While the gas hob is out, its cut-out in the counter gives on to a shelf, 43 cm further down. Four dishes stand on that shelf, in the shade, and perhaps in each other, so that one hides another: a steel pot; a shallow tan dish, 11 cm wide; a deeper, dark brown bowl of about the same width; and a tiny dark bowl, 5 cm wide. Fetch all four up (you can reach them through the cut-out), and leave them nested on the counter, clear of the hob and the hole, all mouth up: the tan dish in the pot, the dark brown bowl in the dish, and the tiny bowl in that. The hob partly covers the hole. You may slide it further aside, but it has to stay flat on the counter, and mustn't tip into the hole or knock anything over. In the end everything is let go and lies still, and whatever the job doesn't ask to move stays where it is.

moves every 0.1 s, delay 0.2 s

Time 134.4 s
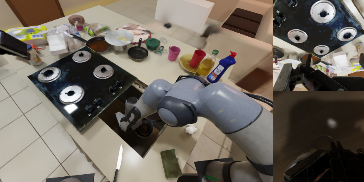C555 R501747329497599485459512590006e546585300 L416561317493586551401498490088e446524168

R538484501501490497494
R533483502501490498494
R532482503501491498494
R531482503500492498494
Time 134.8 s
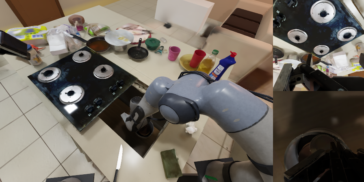C555 R514747331504599487448513584006e547581301 L416561317493586551401498490088e446524168

R527481501500493499494
R519481499500495500494
R516482498500496500494
R515482497500497500494
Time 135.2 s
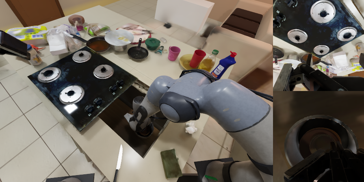C555 R521747333507599488442514580006e548580302 L416561317493586551401498490088e446524168

R515483498500497500494
R516483498500497500494
R516483498500496499494
R516482498499496500494
